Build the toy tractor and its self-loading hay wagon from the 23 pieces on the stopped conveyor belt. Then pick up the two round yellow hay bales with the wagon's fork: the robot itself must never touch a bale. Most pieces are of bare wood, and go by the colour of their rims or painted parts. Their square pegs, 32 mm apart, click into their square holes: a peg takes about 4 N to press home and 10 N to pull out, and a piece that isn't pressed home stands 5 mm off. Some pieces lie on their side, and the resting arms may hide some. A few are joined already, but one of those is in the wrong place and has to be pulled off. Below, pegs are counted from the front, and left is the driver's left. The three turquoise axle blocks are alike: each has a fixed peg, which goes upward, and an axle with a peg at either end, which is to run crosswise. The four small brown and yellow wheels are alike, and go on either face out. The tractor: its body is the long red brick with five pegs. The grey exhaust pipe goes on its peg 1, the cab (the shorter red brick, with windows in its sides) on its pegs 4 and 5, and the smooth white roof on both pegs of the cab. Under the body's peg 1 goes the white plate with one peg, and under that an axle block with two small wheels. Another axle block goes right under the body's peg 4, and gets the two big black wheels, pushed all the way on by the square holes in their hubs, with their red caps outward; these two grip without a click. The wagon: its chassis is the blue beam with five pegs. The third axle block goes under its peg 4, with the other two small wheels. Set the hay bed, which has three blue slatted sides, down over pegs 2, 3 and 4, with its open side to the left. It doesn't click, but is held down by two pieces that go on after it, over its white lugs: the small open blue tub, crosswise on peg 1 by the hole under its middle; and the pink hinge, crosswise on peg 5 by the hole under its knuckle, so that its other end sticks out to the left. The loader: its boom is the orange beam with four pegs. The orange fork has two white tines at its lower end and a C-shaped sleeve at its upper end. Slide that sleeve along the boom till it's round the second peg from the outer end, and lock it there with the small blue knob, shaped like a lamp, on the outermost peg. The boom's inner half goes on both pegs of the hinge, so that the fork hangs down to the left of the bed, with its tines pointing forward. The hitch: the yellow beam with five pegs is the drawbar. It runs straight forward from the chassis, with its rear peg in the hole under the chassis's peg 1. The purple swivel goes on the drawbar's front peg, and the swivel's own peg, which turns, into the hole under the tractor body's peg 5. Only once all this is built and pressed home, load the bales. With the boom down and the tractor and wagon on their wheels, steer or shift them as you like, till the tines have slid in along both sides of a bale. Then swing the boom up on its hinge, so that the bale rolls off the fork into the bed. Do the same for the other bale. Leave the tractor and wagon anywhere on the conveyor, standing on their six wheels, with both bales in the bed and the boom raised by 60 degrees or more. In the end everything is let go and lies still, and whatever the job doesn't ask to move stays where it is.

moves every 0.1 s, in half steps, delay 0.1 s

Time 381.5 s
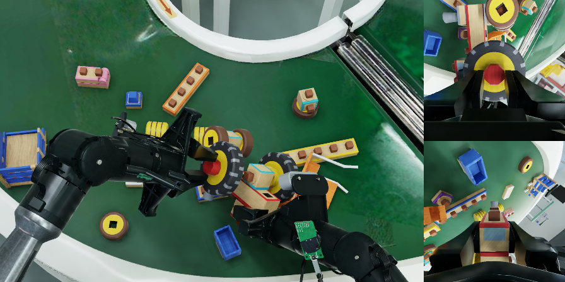C563 R517717327439562549423440479031 L503691335563573526459560431024

hold
L513510501506504499490
L525520501512510500490
L522518506514510499490
L517510511514506499490
L511504512510502498490
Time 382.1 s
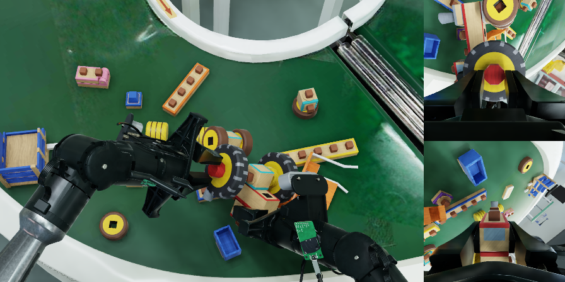C563 R516717327439562549423440479031 L505693335564572527456563436024

L508504509
L505504505
L505504503
L505502503
